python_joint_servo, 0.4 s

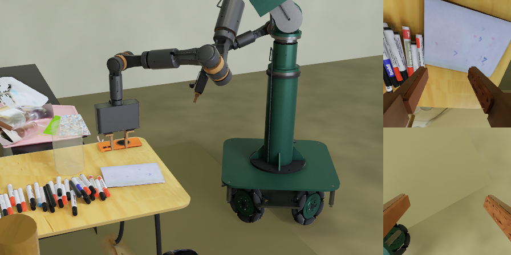R joints 116 -88 73 77 -10 -52 -156, 402 -429 -64, 32 -3 -95, -4 -100 2, 72. L joints -141 -47 123 -85 -45 80 41, 589 614 131, 0 1 -100, -88 -48 -1, 39. Base. Camera 220 2240 887, 7 -92 -39, -100 -8 0
right.servo_j([2.024, -1.542, 1.279, 1.347, -0.175, -0.899, -2.731])
right.gripper.move(0.072)
left.servo_j([-2.463, -0.819, 2.141, -1.483, -0.792, 1.397, 0.722])
left.gripper.move(0.039)
base.move(0.000, 0.000, 0.000)

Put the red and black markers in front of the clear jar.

left.gripper.move(0.038)
base.move(0.002, 0.021, 0.000)
